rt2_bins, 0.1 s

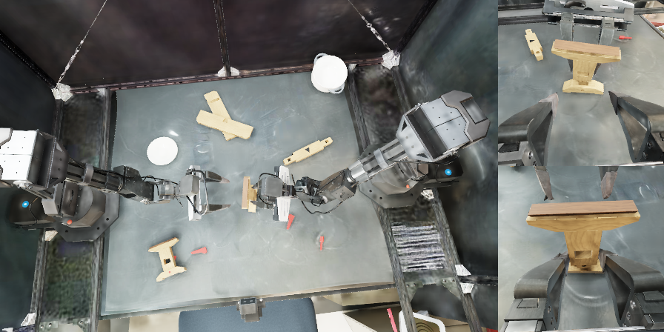R -27 -44 59, 18 80 -57, 98 -15 10, 34. L -18 36 78, -4 -94 -34, -100 4 0, 63. Camera -222 -22 923, 31 -2 -95, -10 -99 -2

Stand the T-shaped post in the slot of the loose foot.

0 128 128 127 128 128 128 255 128 128 128 128 128 128 0
